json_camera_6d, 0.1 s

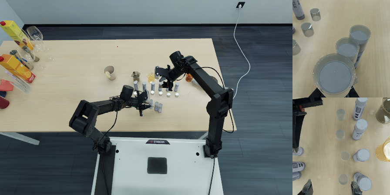R 90 -83 944, -56 39 73, 3 -87 49, 44. L 25 44 979, 86 13 49, 15 86 -48, 23. Camera 957, -1 -47 -88
{"right": {"position": [0.090, -0.083, 0.944], "rotation": [-0.826, -0.298, -0.479, 0.031, -0.872, 0.489], "gripper": 0.044}, "left": {"position": [0.025, 0.044, 0.979], "rotation": [0.489, -0.487, -0.724, 0.147, 0.864, -0.482], "gripper": 0.023}}

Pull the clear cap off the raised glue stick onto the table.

{"right": {"position": [0.064, -0.085, 0.945], "rotation": [-0.830, -0.291, -0.476, 0.032, -0.876, 0.481], "gripper": 0.044}, "left": {"position": [0.012, 0.015, 0.965], "rotation": [0.490, -0.482, -0.727, 0.147, 0.867, -0.476], "gripper": 0.000}}
